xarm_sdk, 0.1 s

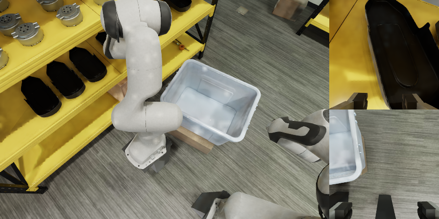R 383 -215 556, 0 0 -100, 8 -100 0, 76. L 314 775 489, 13 43 -90, 97 13 20, 38. Camera -146 26 1377, 31 29 -91, 68 -73 0
right.set_servo_cartesian([382.8, -215.5, 556.3, 179.9, -0.1, 4.5])
right.set_gripper_position(829)
left.set_servo_cartesian([313.9, 774.7, 488.9, 167.3, -23.3, 103.0])
left.set_gripper_position(418)

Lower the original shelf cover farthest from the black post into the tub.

right.set_servo_cartesian([382.6, -215.5, 556.1, 179.9, -0.1, 4.6])
right.set_gripper_position(828)
left.set_servo_cartesian([315.1, 773.9, 487.1, 167.4, -23.2, 102.8])
left.set_gripper_position(420)
